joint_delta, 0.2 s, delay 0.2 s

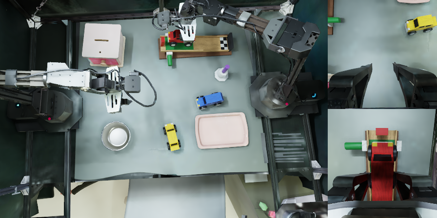R joints -36 19 -5 5 69 -37, 256 -84 122, 1 13 -99, 100 0 1, 36. L joints -2 -21 31 1 55 -4, -4 139 193, -1 -43 -90, -100 0 1, 37. Camera -213 25 1029, 18 -1 -98, -6 -100 0

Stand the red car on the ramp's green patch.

R501512529500467498464 L500500500500500500501
